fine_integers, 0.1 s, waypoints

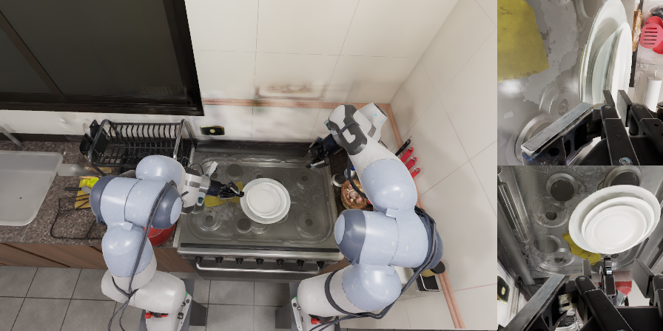R 510 -258 322, -10 54 -84, -99 -3 10, 48. L 435 23 134, 1 -89 -45, 5 -45 89, 12. Camera -95 -1 1251, 53 -1 -85, 3 -100 3
51011,-25763,32233,-19336,19330,6679,4831,43486,2327,13395,20349,636,-192,1177

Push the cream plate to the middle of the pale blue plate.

50982,-25703,32264,-19278,19370,6724,4830,42191,1879,15417,20256,457,-605,0
